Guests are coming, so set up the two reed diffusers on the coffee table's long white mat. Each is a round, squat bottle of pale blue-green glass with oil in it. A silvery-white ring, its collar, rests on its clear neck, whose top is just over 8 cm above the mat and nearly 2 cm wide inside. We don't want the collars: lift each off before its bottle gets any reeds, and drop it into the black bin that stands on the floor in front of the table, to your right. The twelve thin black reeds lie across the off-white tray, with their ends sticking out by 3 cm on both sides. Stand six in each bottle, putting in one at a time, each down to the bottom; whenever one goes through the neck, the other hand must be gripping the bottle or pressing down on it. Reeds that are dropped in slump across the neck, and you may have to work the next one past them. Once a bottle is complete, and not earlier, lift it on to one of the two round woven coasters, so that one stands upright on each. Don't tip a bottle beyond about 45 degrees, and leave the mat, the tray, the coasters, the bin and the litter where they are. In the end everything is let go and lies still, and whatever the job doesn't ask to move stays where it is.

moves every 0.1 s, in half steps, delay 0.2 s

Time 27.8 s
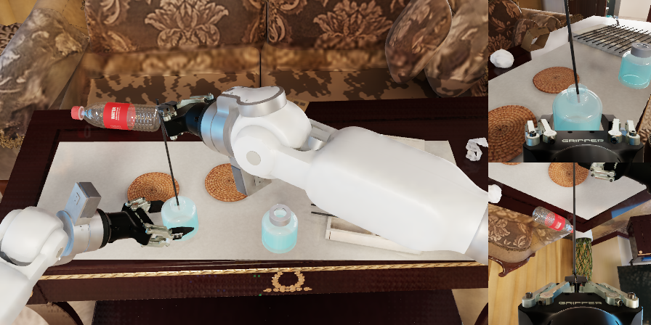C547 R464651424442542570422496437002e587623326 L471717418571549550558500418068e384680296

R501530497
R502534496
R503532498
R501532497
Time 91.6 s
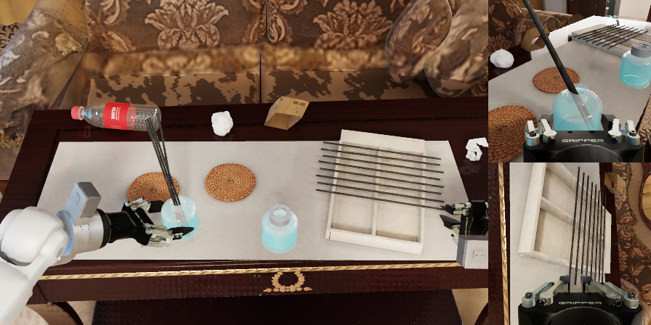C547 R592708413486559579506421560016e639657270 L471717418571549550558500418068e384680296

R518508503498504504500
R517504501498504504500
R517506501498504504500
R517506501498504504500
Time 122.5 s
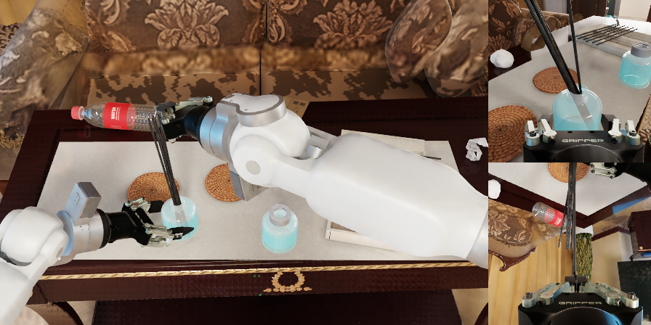C547 R463651424441539571422497437002e587624326 L471717418571549550558500418068e384680296

R503534498
R502532499
R502532499
R503532498
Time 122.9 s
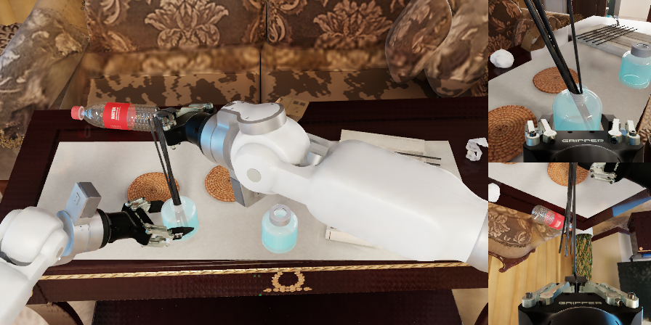C547 R463654423441539571422497437002e588626326 L471717418571549550558500418068e384680296

R503532498
R504532500
R502532499
R503532498
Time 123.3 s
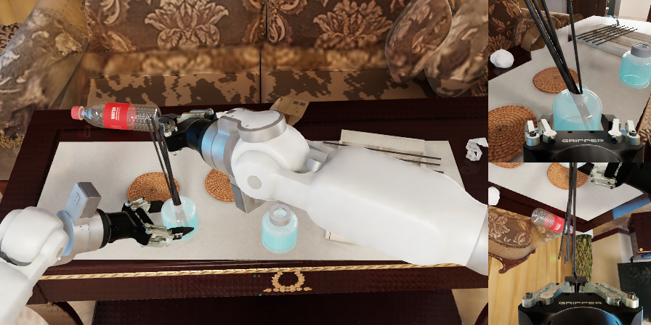C547 R464657423441539571422497437002e588627326 L471717418571549550558500418068e384680296

R503532498
R503532498
R502532499
R502526499
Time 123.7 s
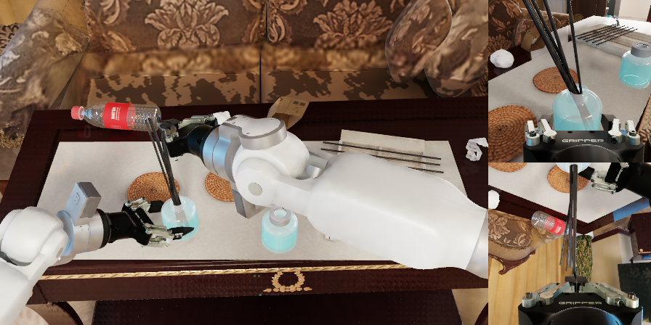C547 R464659423441539571422497437002e589628326 L471717418571549550558500418068e384680296

R502520499
R502518499
R502518499
R502518499
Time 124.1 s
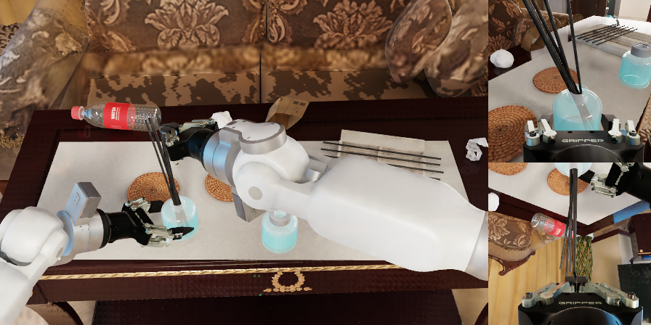C547 R464661423441539571422497437002e589629326 L471717418571549550558500418068e384680296

R502510499
R500506500
hold
hold
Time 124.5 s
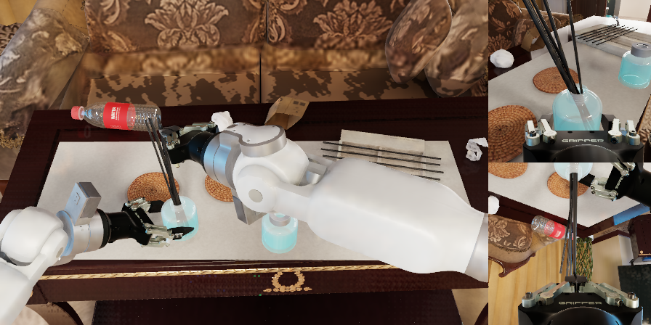C547 R464663422441539571422497437002e589630327 L471717418571549550558500418068e384680296

hold
hold
R500500500500500500515
R500500500500500500515
R500500500500500500511
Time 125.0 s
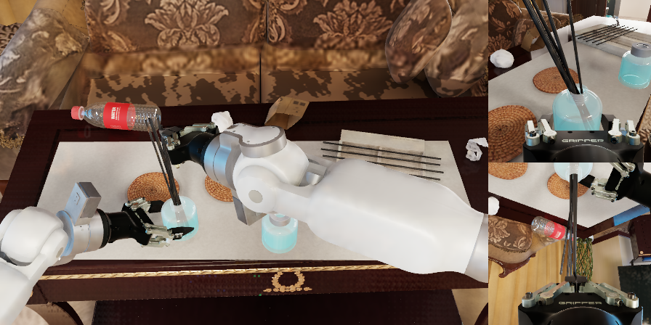C547 R464663422441539571422497437004e589630327 L471717418571549550558500418068e384680296

hold
hold
hold
hold
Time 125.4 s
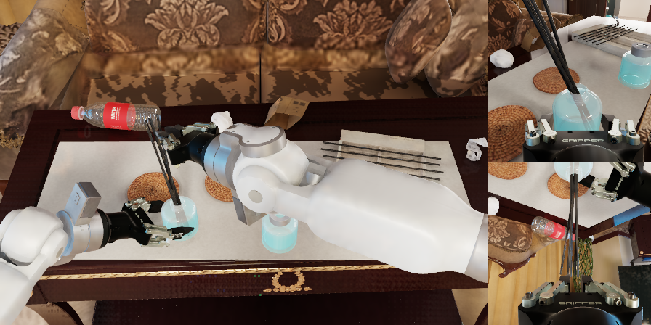C547 R464663422442539571422497437015e589630327 L471717418571549550558500418068e384680296

R516484481499500503500
R534470463498500504500
R538472463489506513500
R531476467484510524500
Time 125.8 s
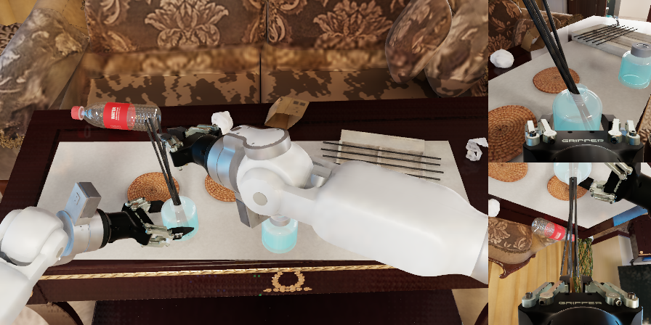C547 R467663420441540571422495438015e591630325 L471717418571549550558500418068e384680296

R527492472479512527505
R529514478476514526505
R525514480477512528506 Le498488504
R527514479477512528500 Le496486505
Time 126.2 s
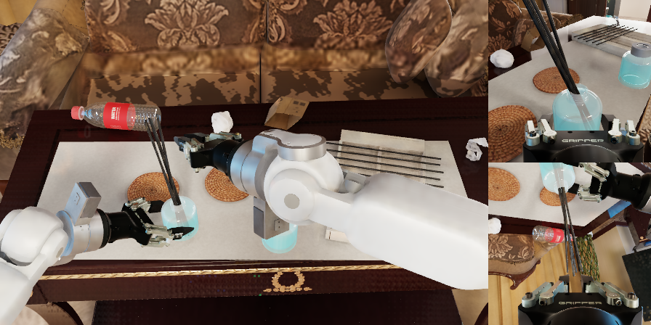C547 R474660415441540570419475447018e600633321 L471717418571549550558500418068e384680296

R528514481476514526505
R524514478476514526500
R525514480477512528500e529542482
R527514479475512529500e530544480
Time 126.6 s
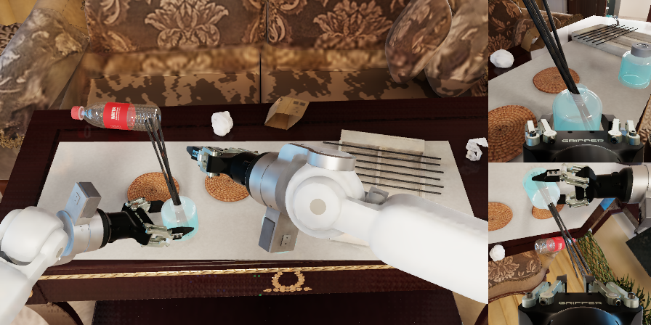C547 R480663411440540570422450461024e606639318 L471717418571549550558500418068e383678296

R528516481475514529505
R525512480477514528505
R527516479476512526505
R528514481476512526500
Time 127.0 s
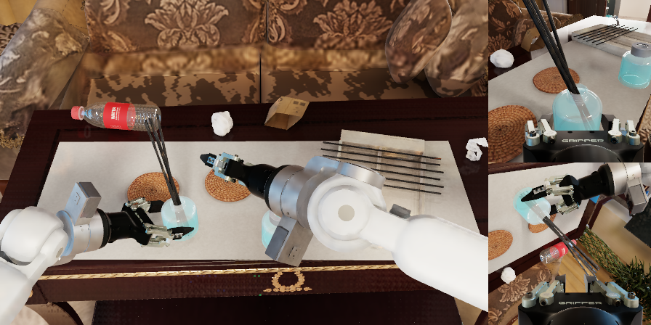C547 R486666408439539569432430480027e612646314 L471717418571549550558500418068e383678296

R527512483477514528500 Le496486505
R525512483477514528500 Le496484505
R525514480477514528506
R525512483477514528506
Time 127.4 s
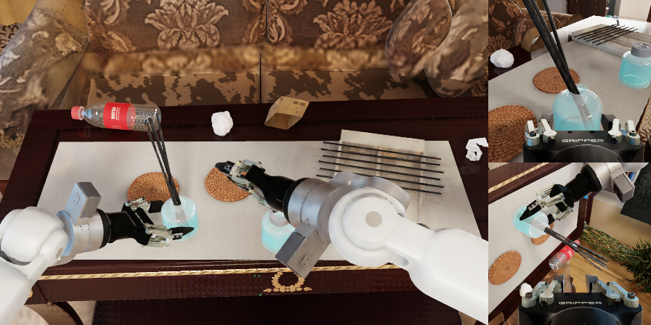C547 R492669405438539568446416500031e617652309 L471717418571549550558500418068e383677296

R525512483477514528506
R526512484479516527500
R524514485479516527500
R521514485477516528500
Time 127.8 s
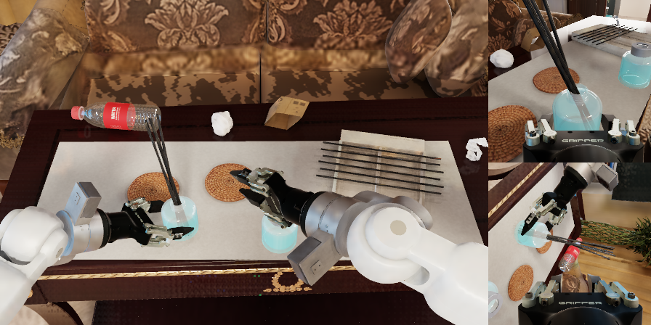C547 R497672402438538569466408520037e621657304 L471717418571549550557500418068e383677296

R523512488476516526506 L499476503
R523512488478516525506e512536477 L496450505
R524512490481518526506e509538476 L484444528502488499490
R522514489479518527500 L476448550504480495490
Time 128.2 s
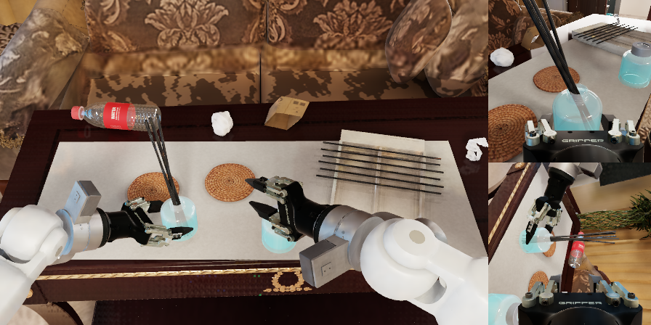C547 R502676399439538570487409539041e624662300 L470717418570551550558500418068e383676297

R523514491479518527505 L471468555502478496490
R523512491479520527500 L467480562503476498490e507490515
R523516491478520525505 L466484563505474497490e508492516
R519514493480518524500 L466486560503474498490
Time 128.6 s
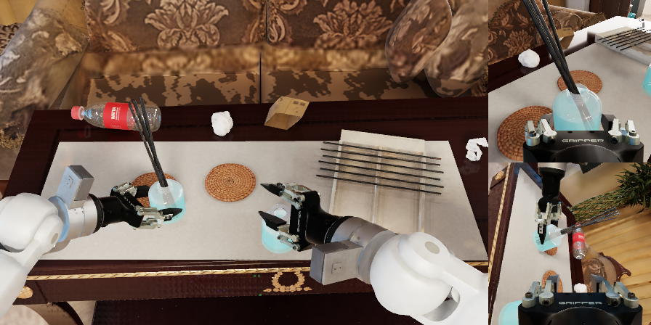C547 R508679398442538572512416553047e626669295 L463713427562552559569499428068e383675298

R520514495480520524505 L466488560502476496490
R520514495478520525500 L467484562504476495490
R518512491478520525506e509498488 L480484540502484496490
R520512495480520524500e517466490 L499482514
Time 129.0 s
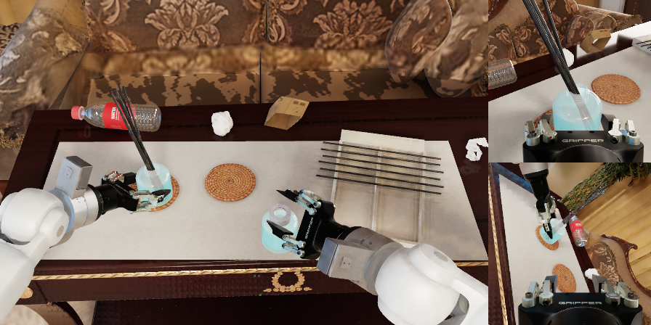C547 R512683396446540574534430563052e627673292 L455714439550551570582500442068e385675301

R524506497483520522505 L506478506e493478504
R522502498483520522500 L504478507e493474504
R520506497481520523505e510478494 L501478506
R521502499481520523500 L502486503
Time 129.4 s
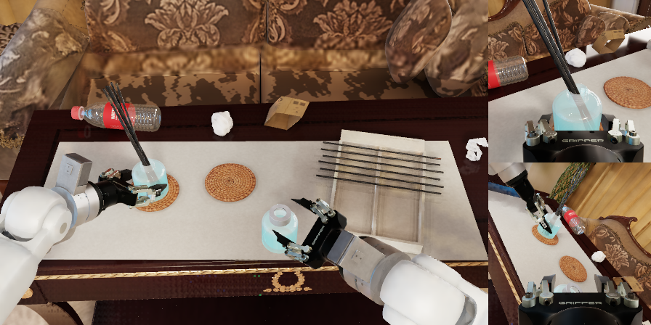C547 R516688395449542575556450566058e629671289 L453714442547551572584499446068e386675302

R522502498481520523506 L504490502
R521508496481520523500 L504492502
R520516495480520521505e508486490 Le495478503
R516510495484516519500e510472494 Le492476502
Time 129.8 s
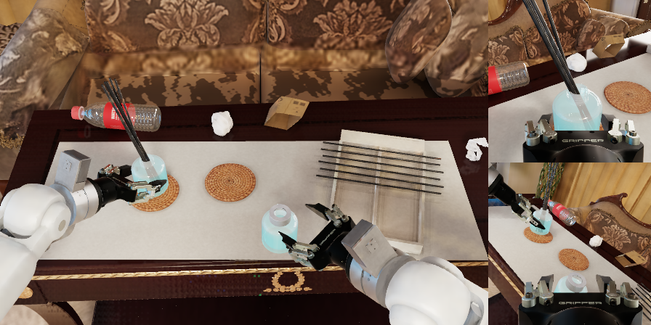C547 R521690394453545576573472562063e630670288 L454712443547550573584499446068e386674302

R516498500491512512500
R509492504497506507500
R507494500495506508500
R512498500491510512500e508472498
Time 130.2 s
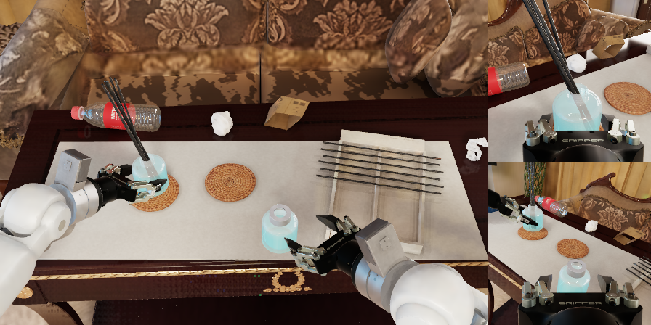C547 R524693393455548575582488557067e631668286 L454711443547550573584499446068e385671303

R514504501489512513500e510468497
R514496503492510510500 Le495480503
R507490503498506504500 Le497482502
R506486506
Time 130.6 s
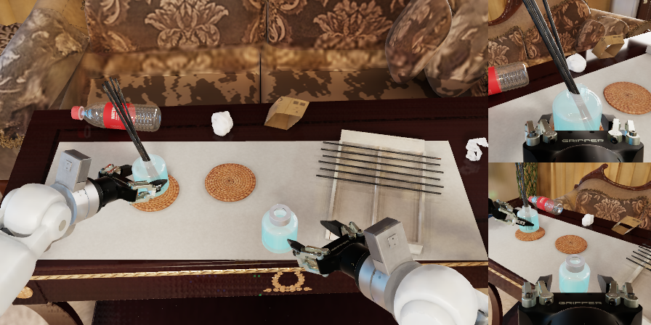C547 R525695392456550574586499552067e632665285 L454712443548550573584499446068e385671303

R500486504
R499486503
R499486503
R499486503
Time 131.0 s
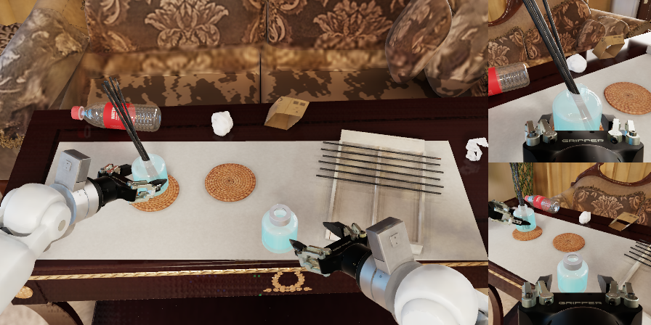C547 R526696392457551574587500550067e633665285 L454712443547550573584499446068e385669303

R499490503
R501494502
R501496502
hold
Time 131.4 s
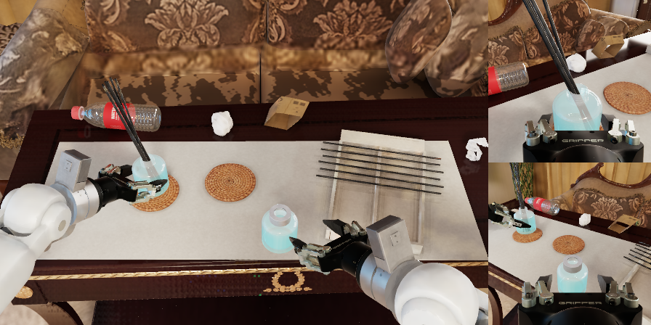C547 R526694393457550575587500550067e632665285 L454712443547550573584499446068e385669303

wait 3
R486514520 L498510501
R475528539 L500518500
R470538546498500501496 L499524498
R473542547e471504545 L503522498
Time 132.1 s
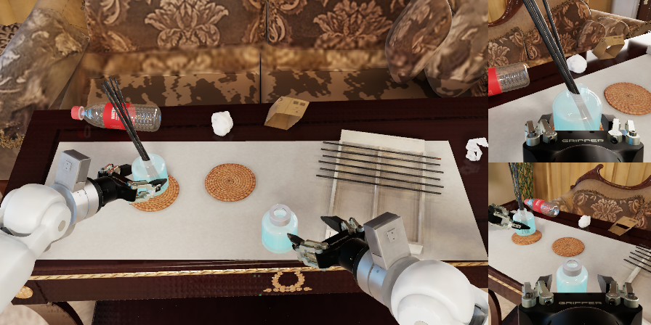C547 R524695395457549575587500550067e631665288 L454712443547549573584499446068e385669303

R473546547e471498545 L502516499
R475538551 L502514499
R480530540 L502510499500502500523
R485524533 L502506499500502500523
